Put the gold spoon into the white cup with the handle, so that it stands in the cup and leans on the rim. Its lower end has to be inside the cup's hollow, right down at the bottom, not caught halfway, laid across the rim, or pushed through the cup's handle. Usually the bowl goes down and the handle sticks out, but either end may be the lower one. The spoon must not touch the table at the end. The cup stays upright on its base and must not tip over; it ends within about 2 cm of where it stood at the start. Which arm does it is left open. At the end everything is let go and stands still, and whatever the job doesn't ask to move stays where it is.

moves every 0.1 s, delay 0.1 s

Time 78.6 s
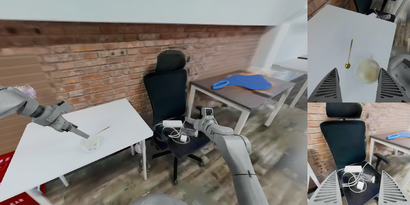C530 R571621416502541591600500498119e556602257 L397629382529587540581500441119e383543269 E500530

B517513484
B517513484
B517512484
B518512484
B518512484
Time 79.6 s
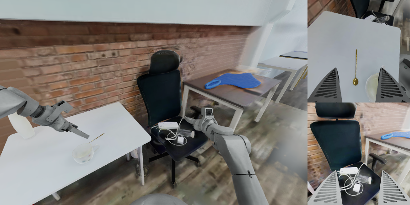C530 R570623416503541591600500497119e553604258 L395631384529587539580500440119e380545271 E500530

B509507494
B505505497
hold
hold
hold
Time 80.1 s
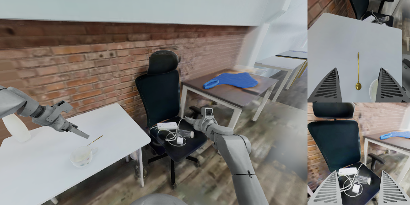C531 R569622414502541591600500497119e554603256 L395629382529587540580500441119e381544269 E500530

hold
L503503504500500500460
L506506508500500500460
L507507511500499500460
L507507512500499500462
L507506510500500500472
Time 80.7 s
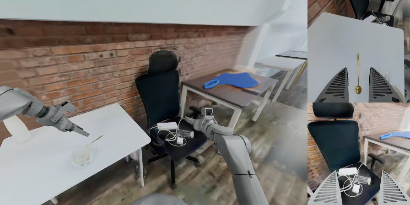C531 R569622414502541591600500497119e554603256 L397632384529587539580500441053e382545272 E500530

L506506510501500500495
L506508511
L507510510e503501511
L508509511e504500511
L506506512
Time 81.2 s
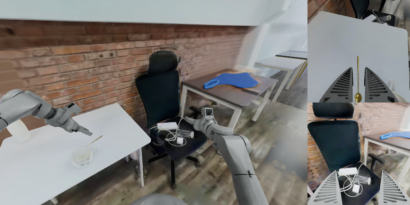C531 R569622414502541591600500497119e554603256 L400637388528587539580501441035e384548276 E500530

L508507511
L508508511
L507508510
L506508509
L505508507
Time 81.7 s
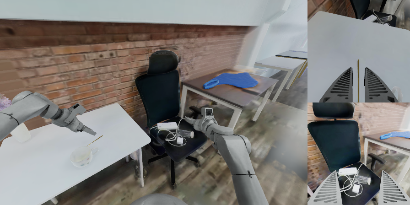C531 R569622414502541591600500497119e554603256 L403641393529587540581501441035e386550280 E500530

L504508506
L503508505
L503507504
L503506504
L503506504
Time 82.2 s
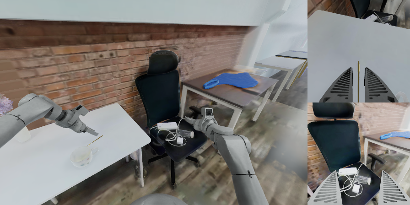C531 R569622414502541591600500497119e554603256 L405645395529587540581501441035e388551283 E500530

L503505504
L503505503
L502505503
L502505503
L502505503
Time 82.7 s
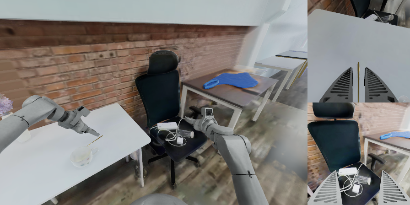C531 R569622414502541591600500497119e554603256 L406647396529587540581501441035e389553284 E500530

L502505503
L502505503
L503504503
L503504503
L502505502
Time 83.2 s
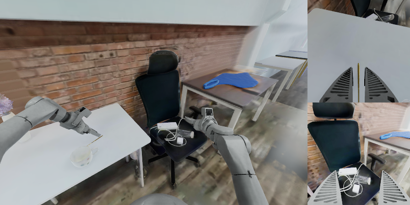C531 R569622414502541591600500497119e554603256 L407649398529587540581501441035e390554285 E500530

L502505502
L502504502
L501502502
hold
hold
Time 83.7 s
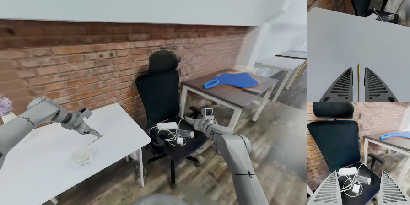C531 R569622414502541591600500497119e554603256 L407650398529587540581501441035e391554286 E500530

hold
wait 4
L501502501500500500485
L501505501500500500485
L502506502500500500493
L502505502
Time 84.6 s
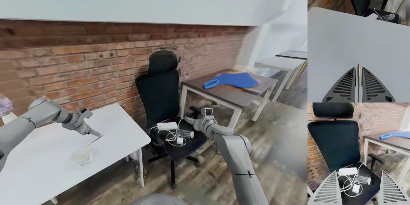C531 R569622414502541591600500497119e554603256 L407652399529587540580501441018e391555287 E500530

L502504502
L501504501
L501504501
L501504501
L501505501
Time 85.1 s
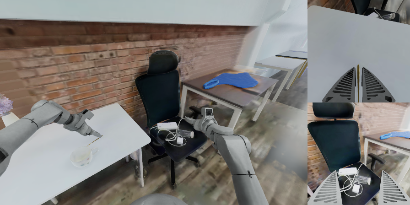C531 R569622414502541591600500497119e554603256 L408654399529587540580501441018e392555288 E500530

L501505501
L501505501
L501503501
L500503500
L500504500
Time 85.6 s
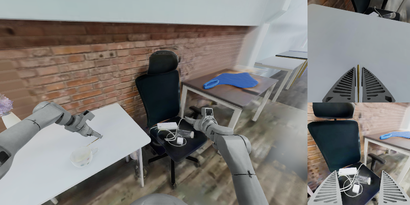C531 R569622414502541591600500497119e554603256 L408656400529587540580501441018e393556289 E500530

L500504499499500500490
L500503499499500500490
L499502499
L499502499
L499502499500499500495
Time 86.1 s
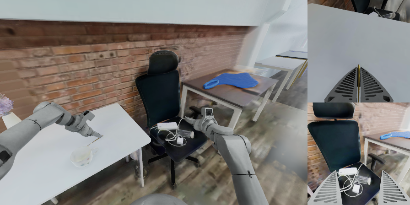C531 R569622414502541591600500497119e554603256 L409657400529587540580500440006e393556289 E500530

L499502499500499500495
L500502498
L500502498
L500502498
L500502498
L500502498
L500502498
L500502498
L500502498
L500502498
L500502498
L500502498
L500502498
L500502498
L500502498
L500502498
L500502498
L500496498
L500490498
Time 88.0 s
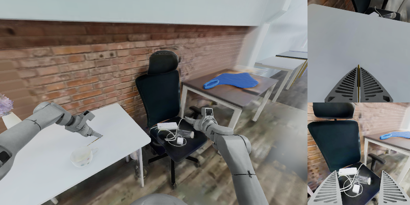C531 R569622414502541591600500497119e554603256 L408656400528587540581501441005e393556289 E500530

L500488499
L501487499
L502485499501500499497
L502484499
L501486497
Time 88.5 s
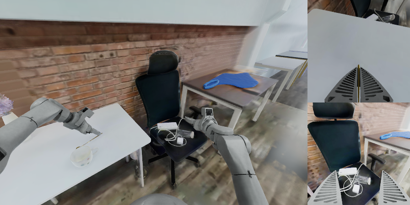C531 R569622414502541591600500497119e554603256 L408650400528587541581501441005e391554287 E500530

L501485497500500498496
L501484498
L501486498
L502486497501499499497
L503484497502499498497
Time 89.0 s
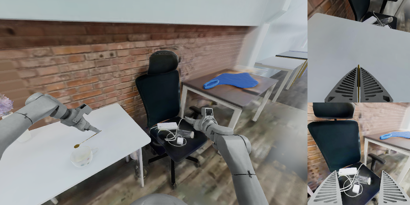C531 R569622414502541591600500497119e554603256 L409643399530586541580501441005e389552285 E500530

L502488494
L502488495501500499496
L502486496502500498497
L502488494
L502489494500500499497
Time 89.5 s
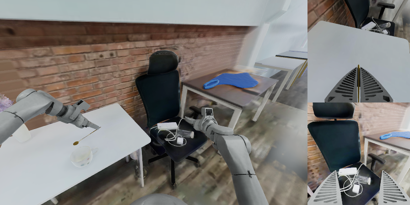C531 R569622414502541591600500497119e554603256 L410636398532584544581501441005e387551281 E500530

L503488494502500498497
L504487493503500497496
L504491490
L505491491502500498496
L504489492502500498497
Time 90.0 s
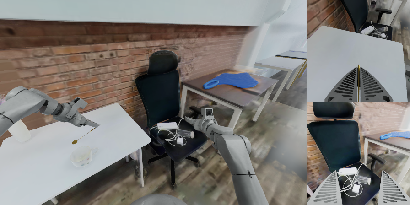C531 R569622414502541591600500497119e554603256 L411628396534581548581501441005e384550275 E500530

L505493489501500498497
L505490491502500498497
L503497493
L502503495
L501501498
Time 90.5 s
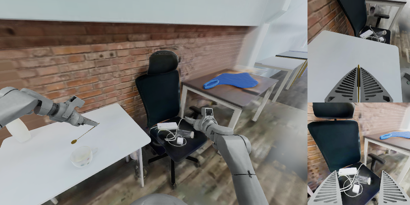C531 R569622414502541591600500497119e554603256 L412624393536578551581501441005e383551270 E500530

hold
L502499500
L502499500
hold
hold
hold
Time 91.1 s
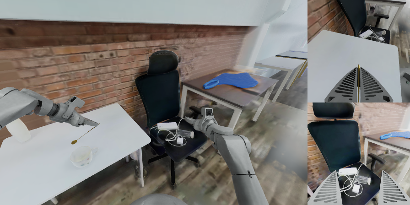C531 R569622414502541591600500497119e554603256 L413624393536578550581501441005e382551269 E500530

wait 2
L502497495503500497497
L504494490506500495497
L507504487504501497497
L508507486503501497497
L508500488504501496497
L508502486504501496497
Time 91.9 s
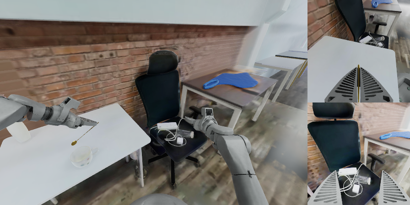C531 R569622414502541591600500497119e554603256 L414620390541571558581501441005e382554260 E500530

L507501487504500496497
L507502488503500497497
L507502490503501497497
L505502494502501498497
L505502494502501498497
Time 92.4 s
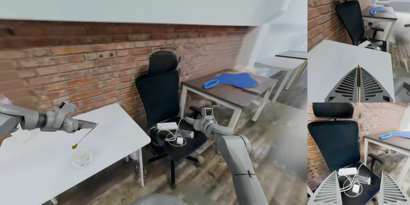C531 R569622414502541591600500497119e554603256 L416619385544565562581501441005e382559250 E500530

L505498494503500498497
L505500493502500498497
L505501494502501498497
L504500495
L504500495502500498497
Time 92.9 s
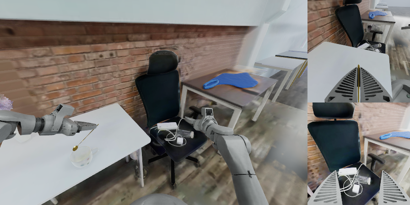C531 R569622414502541591600500497119e554603256 L417619382546561564581501441005e383562245 E500530

L504499495
L504500495502500498497
L503499495
L503500495502501499497
L503499496502501499497
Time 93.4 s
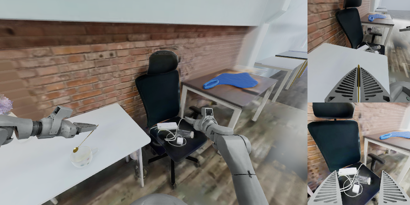C531 R569622414502541591600500497119e554603256 L418618380547558566581500442005e384564241 E500530

L503499495502500498497
L503499495
L504500495502501498497
L503499496
L501501498
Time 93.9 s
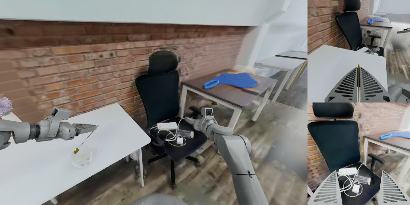C531 R569622414502541591600500497119e554603256 L419617378549555568581500441005e385566238 E500530

hold
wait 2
L500503497504500498497
L497505495507500495497
L494510493508499494497
L494511493508499495497
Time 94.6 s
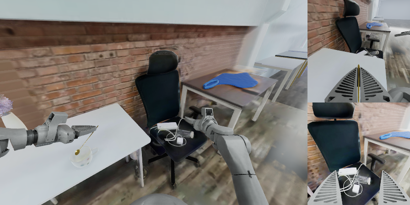C531 R569622414502541591600500497119e554603256 L419618377552547571581500441005e387569234 E500530

L495510493506500495497
L495509494505500496497
L496509496505500497497
L497508496504500498497
L497507497503500498497
